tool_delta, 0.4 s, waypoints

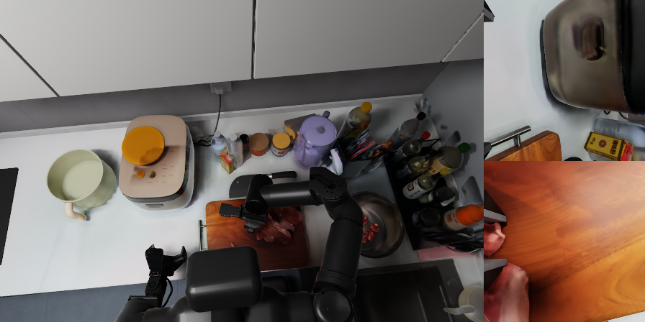R 26 1300 253, 0 100 0, 21 0 98, 39. L -292 1231 162, 3 57 82, 100 1 -5, 107. Camera 1342, -1 93 38, 100 1 0

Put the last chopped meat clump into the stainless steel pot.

R500500500500500500489
